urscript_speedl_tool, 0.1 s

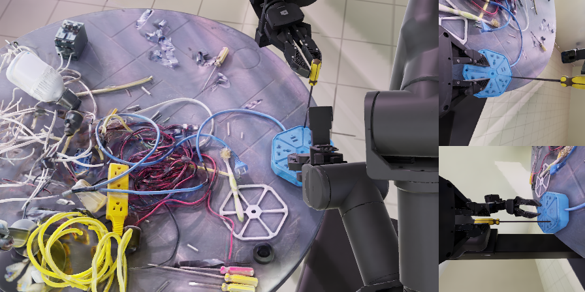R 199 962 911, 40 15 -91, 92 1 40, 18. L 192 1144 810, -5 74 68, 100 0 7, 33. Camera 1192, 0 80 59, 100 0 0

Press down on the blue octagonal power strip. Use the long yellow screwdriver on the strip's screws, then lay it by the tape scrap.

speedl(in_tool([-0.001, -0.005, 0.001, -0.01, 0.03, -0.02]), a=5) # right
rq_move(255) # right
speedl(in_tool([-0.002, 0.000, 0.003, 0.00, 0.00, 0.00]), a=5) # left
rq_move(180) # left
